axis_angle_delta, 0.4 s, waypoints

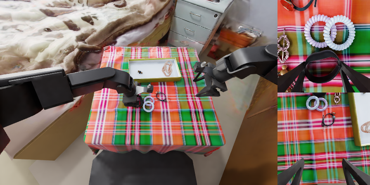R 491 -216 141, 4 43 -90, 100 -8 1, 71. L 495 34 14, -1 -32 -95, -100 4 0, 62. Base. Camera 217 25 568, 50 0 -86, 0 -100 0

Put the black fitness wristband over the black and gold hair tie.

right position: 0.0 0.0 0.0; rotation: 0.27 -0.88 0.39 0.5; gripper: 7.2
left position: 0.1 0.1 3.3; rotation: 0.28 0.20 0.94 6.0; gripper: 5.8
base: 0.0 0.0 -0.1
